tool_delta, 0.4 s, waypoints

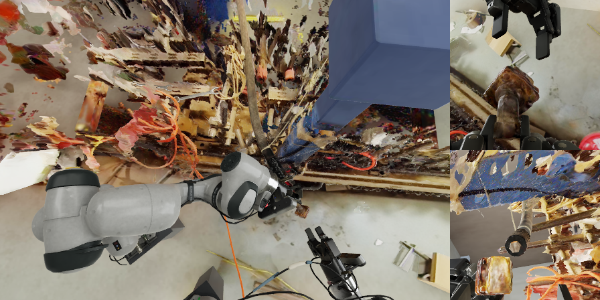R 318 945 -22, -42 1 91, -16 98 -8, 76. L 252 900 70, 68 69 -27, -73 59 -34, 25. Camera 2101, 0 96 28, 100 0 0

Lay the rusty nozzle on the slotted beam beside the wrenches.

R503503472500497499499 L506519417496496497476
